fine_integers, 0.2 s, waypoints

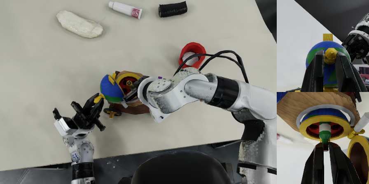R 316 32 181, 50 34 -79, -54 84 2, 7. L 280 130 200, 37 -55 74, -84 -54 2, 14. Camera 94 49 686, 37 -5 -93, -13 -99 0
31564,3213,18075,-6927,24104,2579,746,28003,12952,20048,7868,-4047,20267,1388

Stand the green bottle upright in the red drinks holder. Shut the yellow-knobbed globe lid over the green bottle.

31489,3329,17955,-7004,24093,2562,0,28024,12966,20053,7880,-4031,20269,0
